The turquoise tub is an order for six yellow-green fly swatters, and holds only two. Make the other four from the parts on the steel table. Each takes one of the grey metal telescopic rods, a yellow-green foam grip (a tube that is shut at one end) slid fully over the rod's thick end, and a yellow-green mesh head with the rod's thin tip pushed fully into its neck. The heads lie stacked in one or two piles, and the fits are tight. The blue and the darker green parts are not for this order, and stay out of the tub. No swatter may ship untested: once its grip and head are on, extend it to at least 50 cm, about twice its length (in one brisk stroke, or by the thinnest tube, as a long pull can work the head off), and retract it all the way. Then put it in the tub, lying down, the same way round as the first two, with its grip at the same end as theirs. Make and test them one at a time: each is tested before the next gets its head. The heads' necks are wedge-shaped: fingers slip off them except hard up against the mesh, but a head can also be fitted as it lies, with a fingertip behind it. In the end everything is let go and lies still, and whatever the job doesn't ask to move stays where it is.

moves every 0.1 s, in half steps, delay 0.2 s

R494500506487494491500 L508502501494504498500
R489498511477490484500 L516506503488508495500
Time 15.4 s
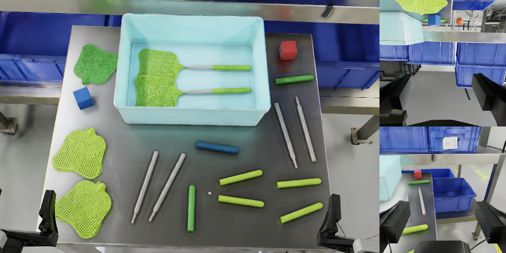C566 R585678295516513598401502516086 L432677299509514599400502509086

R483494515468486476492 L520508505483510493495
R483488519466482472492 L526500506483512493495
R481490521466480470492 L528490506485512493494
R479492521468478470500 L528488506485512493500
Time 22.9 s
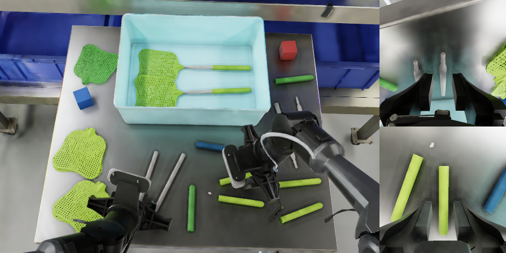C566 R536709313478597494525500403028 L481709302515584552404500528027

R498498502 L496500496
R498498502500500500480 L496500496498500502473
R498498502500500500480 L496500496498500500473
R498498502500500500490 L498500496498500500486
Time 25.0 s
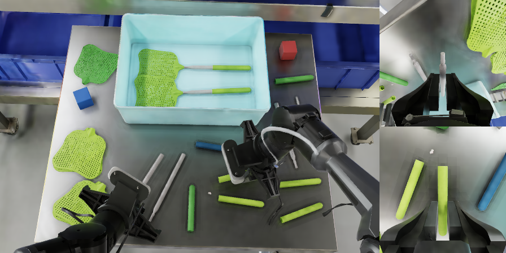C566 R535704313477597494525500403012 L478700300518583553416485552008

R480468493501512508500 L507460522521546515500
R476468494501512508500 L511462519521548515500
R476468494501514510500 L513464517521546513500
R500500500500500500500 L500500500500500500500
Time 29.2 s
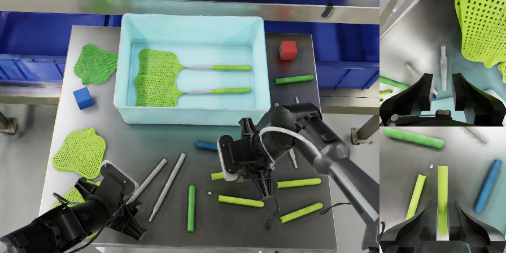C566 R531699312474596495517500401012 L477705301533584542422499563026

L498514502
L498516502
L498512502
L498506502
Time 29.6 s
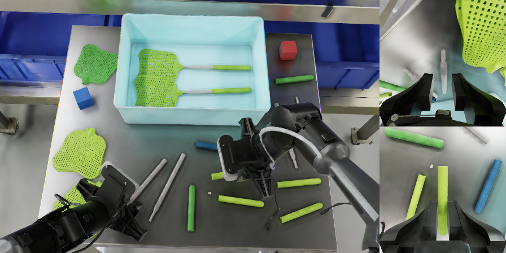C566 R531699312474596495517500401012 L477708301533584542422499563026

L498502500
L496502500
L496502500
hold
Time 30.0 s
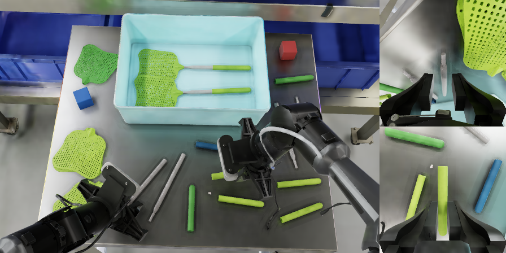C566 R531699312474596495517500401012 L477709301534584542422499563026

hold
hold
L500500500500498500474
L500500500500498500474
L500500500500498500487
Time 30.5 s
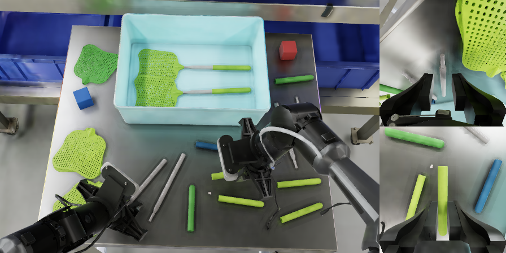C566 R531699312474596495517500401012 L477709301533584542422499563020

L498500500500500500493
L500500500500500500493
L500500498500500500493
hold
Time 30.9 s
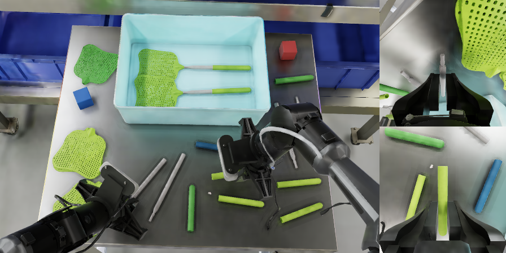C566 R531699312474596495517500401012 L476709302533584543421499562008

hold
hold
hold
hold
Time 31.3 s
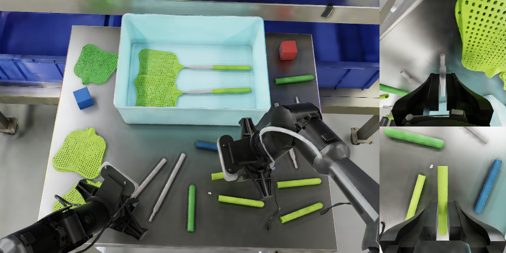C566 R531699312474596495517500401012 L476709302533584543421499562008

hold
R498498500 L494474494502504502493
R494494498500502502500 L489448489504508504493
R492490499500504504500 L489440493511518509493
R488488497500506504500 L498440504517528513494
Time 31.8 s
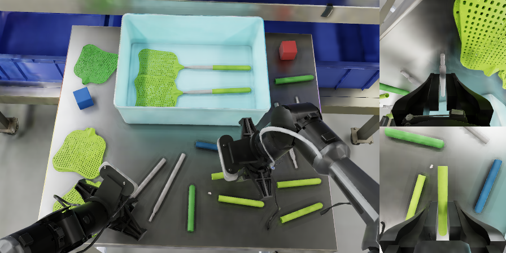C566 R531699312474596495517500401012 L476707301533584543422498562007

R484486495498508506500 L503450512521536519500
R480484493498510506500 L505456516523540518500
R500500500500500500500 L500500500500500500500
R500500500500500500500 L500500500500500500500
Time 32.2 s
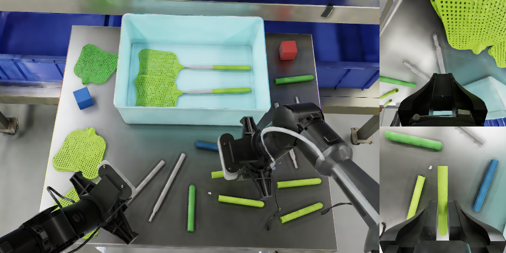C566 R530697312472596497514500401012 L474699301533583546435485575000

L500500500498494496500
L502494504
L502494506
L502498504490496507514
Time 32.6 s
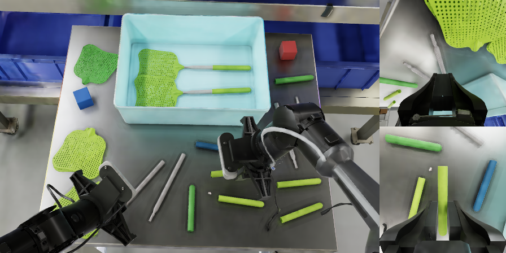C566 R530697312472596497513501401012 L474699301533583545434486574000

L502500504479492511508
L502502502469486516510
L500504500465484516500
L498506498463484517511
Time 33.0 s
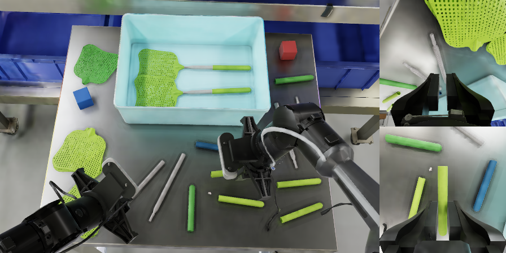C566 R530697312472596497513501401012 L474699301529587541433487574009

L496508496463484519508
L495506492461484519511
L495506490461482519508
L493504490471488512500
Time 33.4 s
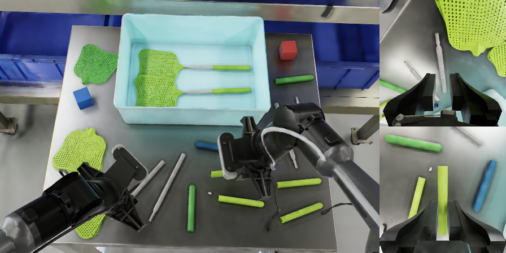C566 R530697312472596497513501401012 L475700302518595527428494569021

L493502488482492507500
L493500488490496505500
L493498490492498503500
L493496490492498503500
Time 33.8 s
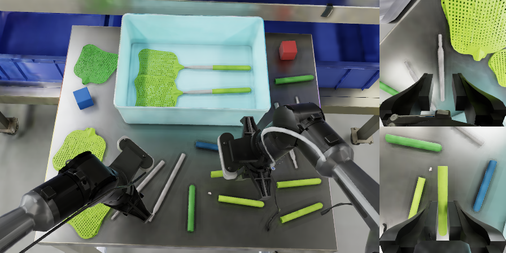C566 R530697312472596497513501401012 L475701302511598516424498565027

L493496490494498502500
L495498492
L498500494
hold
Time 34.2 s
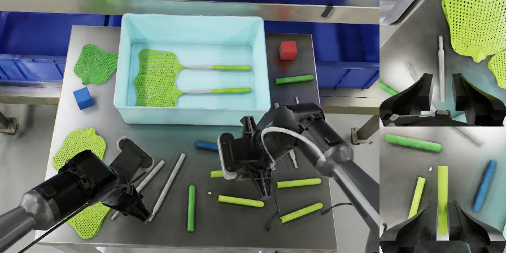C566 R530697312472596497513501401012 L474701301510598515424498565027

hold
hold
hold
L500514498
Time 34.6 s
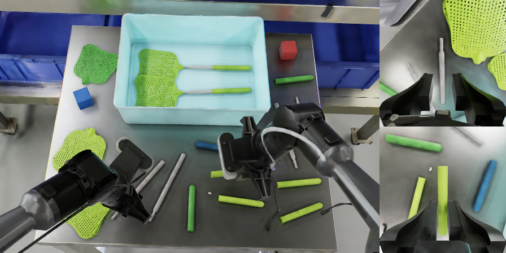C566 R530697312472596497513501401012 L474701301510599514424499565027

L498526498498500500500
L498532496
L500534498
L502530500
L502526502
L500526502
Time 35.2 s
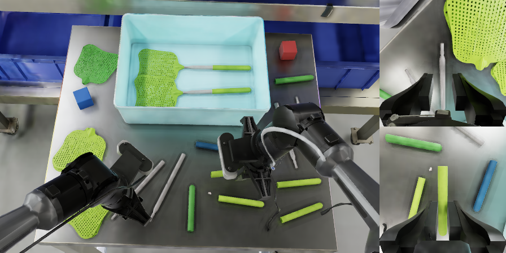C566 R530697312472596497513500401012 L474705300509599512424499565027

L500526502
L500526502
L500520500
L500514500
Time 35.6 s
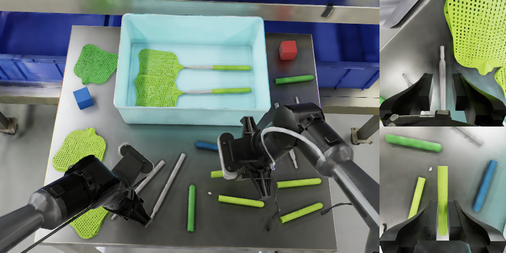C566 R530697312472596497513500401012 L474708300509599512424499565027

L500508500
L500508500
L500508500
L500508500
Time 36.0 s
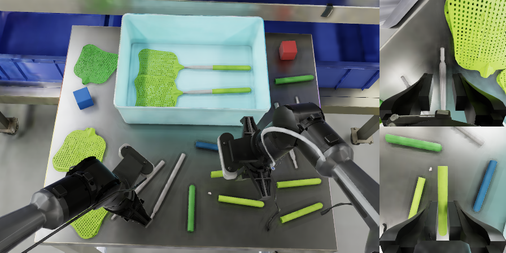C566 R530697312472596497513500401012 L474709300510599512424499565027

L500506500
hold
hold
hold
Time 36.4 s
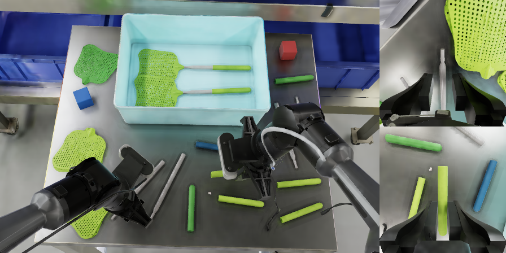C566 R530697312472596497513500401012 L474710300510599513424499565027

L498502500500500498473
L500502500500500498473
L500502498500500500486
L500502498498500500492
L498502498498498500492
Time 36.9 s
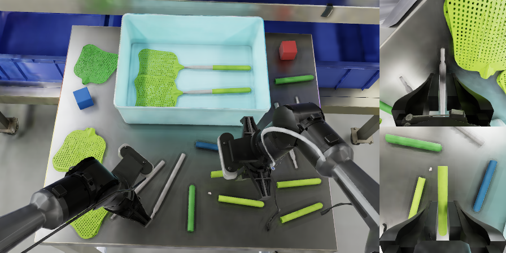C566 R530697312472596497513500401012 L474710300510599513424499564008

L498502498500500500492
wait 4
L498490498
L498480498
L498470498
L498460498
L502464502
L502472504
L502480504
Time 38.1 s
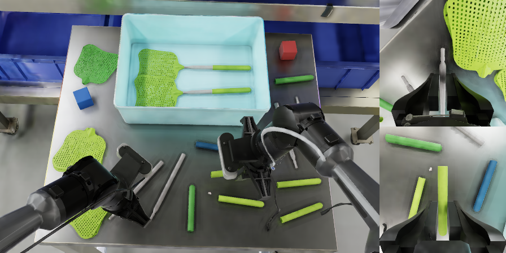C566 R530697312472596497513500401012 L473708300510599512423500564008

L502482504
L502484504
L502484504
L502486502
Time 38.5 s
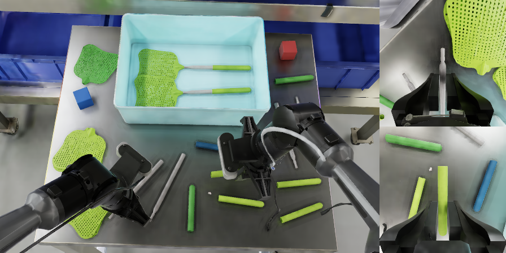C566 R530697312472596497513500401012 L473707300510599512423500564008

L502492502
L502496500
hold
hold
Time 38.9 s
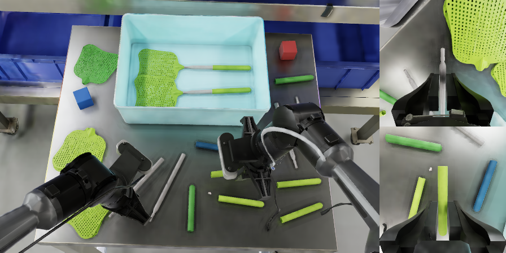C566 R530697312472596497513500401012 L474705300510599513423500564008

hold
R498498498500502502500 L500492504510508505492
R496496496498504502500 L499484510519518513492
R491494493498506504500 L499476512527528518492
R489494491498510506500 L497474516532530522492
R489492489498510506500 L497472518534532522492
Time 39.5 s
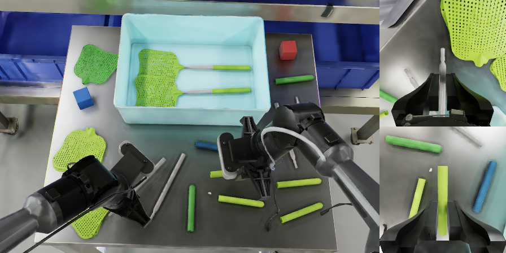C566 R530697312471596496513500401012 L474703301508598517427494568008

R487490489498512506500 L497472518536530522492
R487488491499512508500 L497472518536532522492
R487488491499512508500 L495476518536532522492
R487488489499512508500 L493478518534532524492
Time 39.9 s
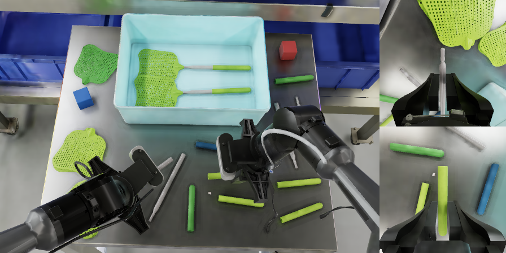C566 R528696310469595496509498400012 L475698303502594535443473578008

R487488491499512508500 L491476519536532524492
R487488491499512508500 L493474520536532524492
R487488491499512508500 L493474520538532526492
R487488489499512508500 L494472522538532526492
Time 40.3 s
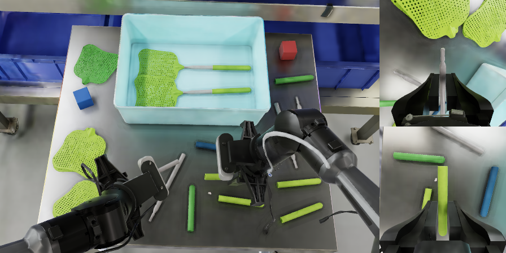C566 R527695309465594496504497400012 L475695304501588548458457580008

R485490489499512508500 L494472522538532526492
R485490489499512508500 L494470524538532526492
R485490491499512508500 L494468524540532527492
R485488491499514508500 L494466524540532527492
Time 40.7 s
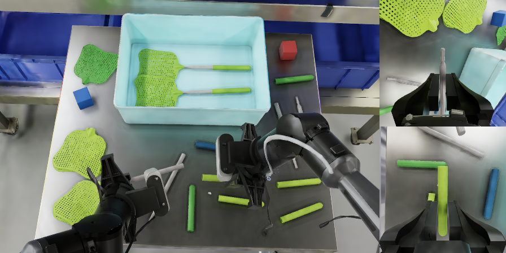C566 R525694307462593496500496400012 L475691306502579561477441577008

R485488491499514508500 L494464526542532527492
R485488491499514508500 L494464526542532525492
R485488491499512508500 L496462526544532525492
R488490495498510506500 L497470520533522520492
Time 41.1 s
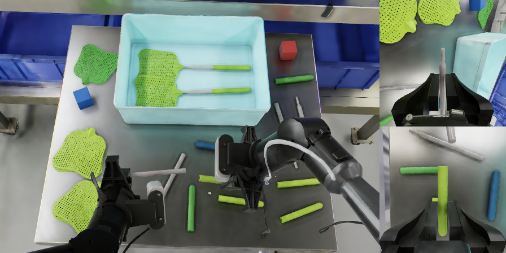C566 R523693306459591498494495400012 L475687308506568573497427568008

R488492495498508506500 L501472518531522518492
R490492495498510506500 L501472518529522518492
R490492495500510506500 L501472518529522518492
R490492497500510506500 L503470518531522520492
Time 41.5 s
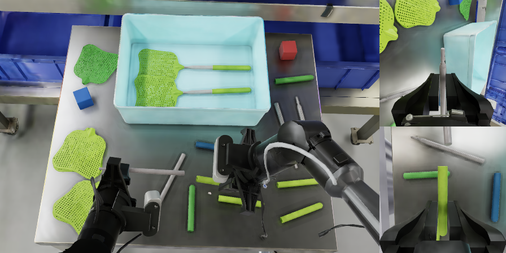C566 R522692305457590498491493401012 L475684310511558580511419557008

R490492497500508506500 L503470518531524520492
R490492497500508506500 L503470518533524520492
R492492499500506504500 L503474516527518516492
R494494498500506504500 L501478514521510513492
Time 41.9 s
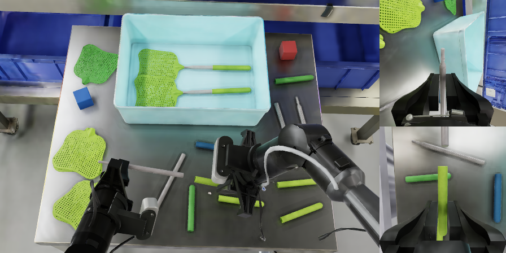C566 R521691304455589499488493401012 L475681311518550585523414545008

R494494500500504504500 L499482512517504509492
R494494500 L497486512515502509492
R494496502 L495486512513500507492
R496496502 L495486512513500507492
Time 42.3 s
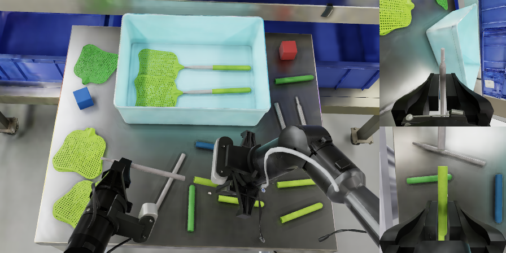C566 R521691304455589499487493401012 L476680311521547586527413541008

L495488510511500507492
L495492508508498505492
L494496506506498504492
L494500504
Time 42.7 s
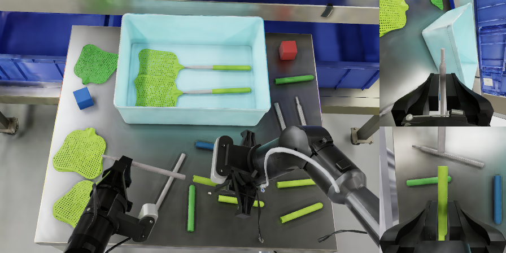C566 R520690304454589500486493401012 L476679312522544587529412537008

hold
hold
hold
hold
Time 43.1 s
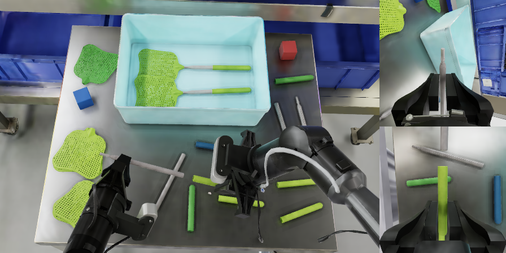C566 R520690304454589500486493401012 L476679313521543588530412536008

R494500500500502500500
R488502503500504502500
R484502503500506502500
R486502503
R488502503
R488500505
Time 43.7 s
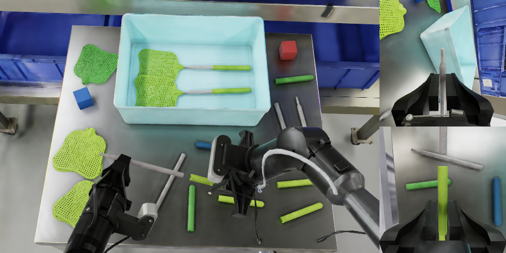C566 R518690304453588502484493402012 L475679313520543588530412536008

R490500505
R494502506
R497502508
R499502508
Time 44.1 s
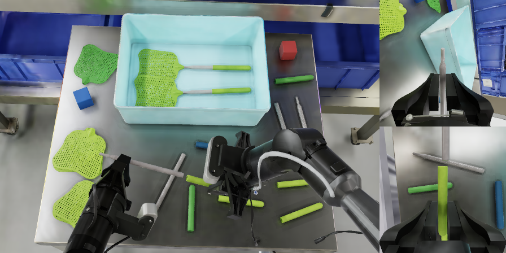C566 R517690303453588501483492402012 L475679313520543588530412536008

R499502508
R499502508
R499502508
R500502504
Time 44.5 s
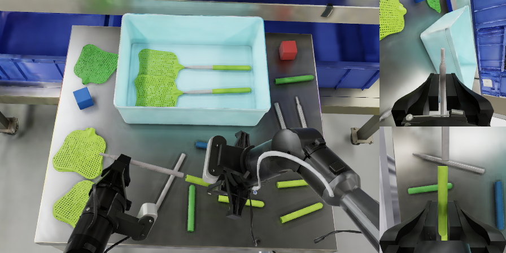C566 R516690304453588501483492402012 L475679313520543588530412536008

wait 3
R498500502
R494498502
R494498502
hold
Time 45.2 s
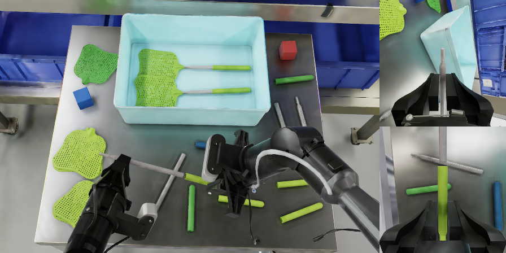C566 R516690305453588501483493402012 L475679313520543588530412536008

hold
hold
hold
hold
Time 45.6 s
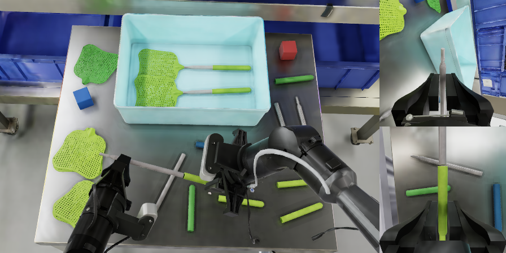C566 R515690305453588501483493402012 L475679313520543588530412536008

R496500500
R492498501
R490498503
R490498503
R494498502
R496498500
hold
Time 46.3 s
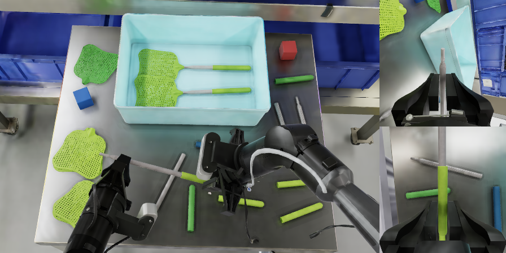C566 R514690305453588501483492402012 L475679313520543588530412536008

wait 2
R492494505500502504500 L510502497498502500492
R486490507 L520504493496504498492
R481486509502502506500 L525506490496506498492
R475480510503504510500 L533506488494510496492
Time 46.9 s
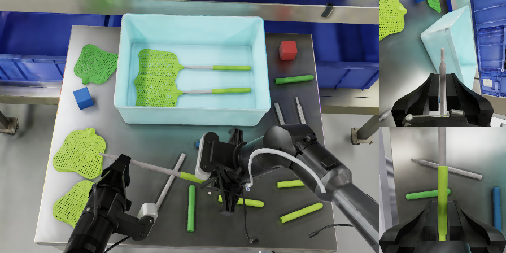C566 R513690305453588501483492402012 L476679313520543588530412536008

R473476512503504512500 L539508483494512496492
R469472514505504512500 L545510481492516497493
R467470516505504514500 L551512477492518497493
R465466518507506514500 L554512472492520497492
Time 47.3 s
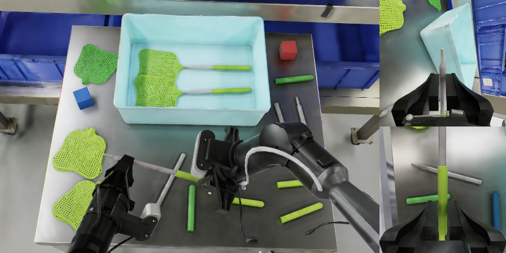C566 R511689306451587501484492402012 L477679313521543588530412536008

R463464521507506516500 L558514470490522497493
R460458525509508517500 L564514466490526495493
R456452527511508519500 L574514461490528495493
R450446527512510523500 L581514456487532493493
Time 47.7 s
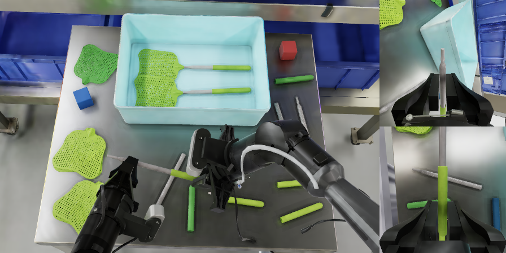C566 R509688306450587501484492402012 L479680312522544587530412536008

R444440530514510525500 L589516452485536493492
R438434532514510527500 L597516447485538491492
R430432535514510527500 L607516445485540491492
R426430533514510527500 L612518442485540491492
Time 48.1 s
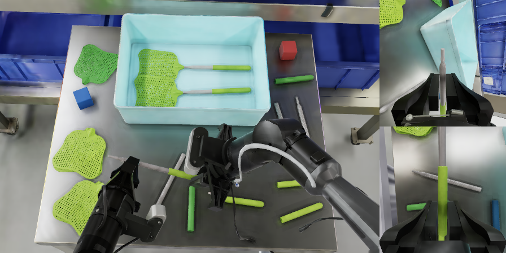C566 R508688307450587501484492402012 L479680312522544587530412537008

R430430531514510525500 L610516440485542491492
R430430527514512527500 L614516438485542491492
R426426525512512529500 L620516436485544491492
R426426525514512529500 L622516436485544493492
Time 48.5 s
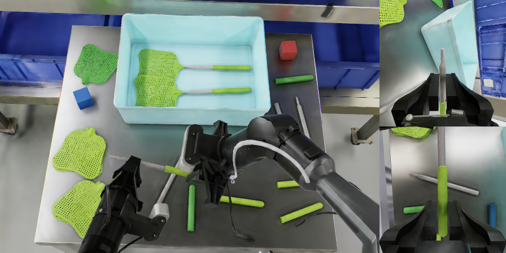C566 R506688308451587501485493401012 L480681313520543588528412537008

R430426527514512529500 L616514438485542491493
R424422525514512531500 L620514438483544491492
R420422525514512531500 L622516436483544491493
R424422525514512531500 L618514436483544491493
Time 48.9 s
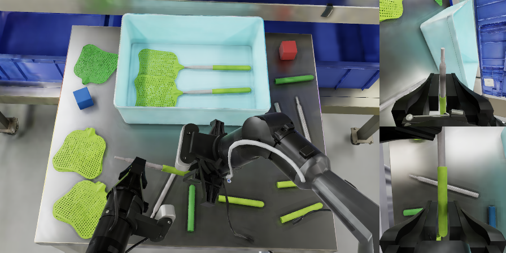C566 R505688308452588501485493401012 L483681313519543588529412537008

R430424525514512531500 L610514436483544491492
R435426524514512529500 L604512437485544489492
R440428526514512529500 L600510439485542489492
R440428526514512529500 L600512439485542491492
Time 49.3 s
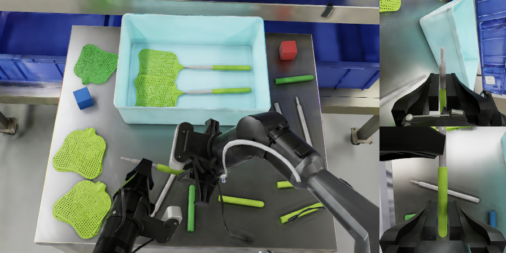C566 R502687308451587501485492401012 L485682312520544588530412537008

R440428526514512529500 L600512439485542491492
R440428526514512529500 L600510439485542491492
R439428524514512531500 L600510439485542491492
R440428526514512531500 L600510439485542491492
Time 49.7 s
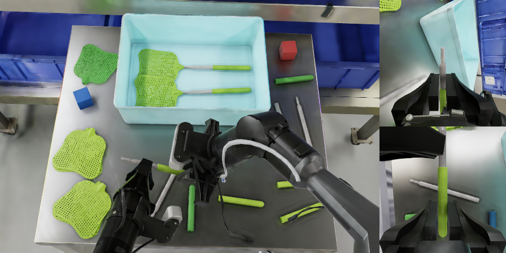C566 R502687308451587501485492401012 L485682312520544588529412537008

R440428526514512531500 L600510439485542491492
R440428526514512531500 L600510439485542491492
R439428524514512531500 L600510439485542491492
R440428526514512531500 L600510439485542491492
R455446519511508521490 L585508448487536493492
R473466510507504514490 L569506457489530493492
R486486503502502506490 L548504471494520496492
R502502498500498498490 L525502484496510498492
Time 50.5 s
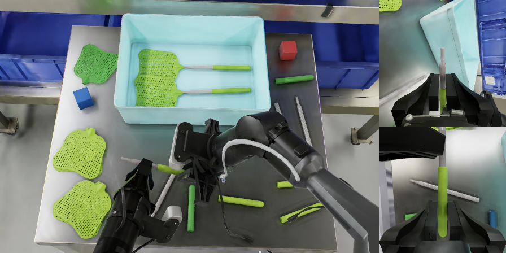C566 R502687308451587500485492401012 L485682312520544588529412537008

R498500498 L512500493498504500493
R496496498 L500498500500500500493
R496494500 L502496500500500500527
R496494500 L504496500500502500527
